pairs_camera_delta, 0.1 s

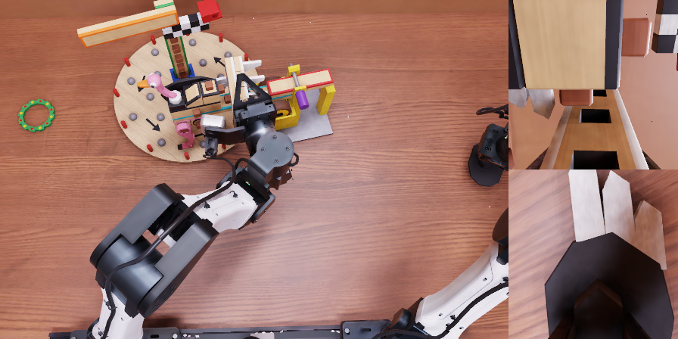R 501 -28 921, 7 16 98, 91 40 -13, 23. L -20 -153 788, -30 -91 30, 3 -33 -94, 31. Camera 895, 1 -33 -95

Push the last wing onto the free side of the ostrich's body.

R: rotation rx=-0.1 ry=+0.0 rz=+0.0 grip=-23 | L: position x=-3 y=+2 z=+4 rotation rx=-0.4 ry=-0.6 rz=-1.4 grip=-31
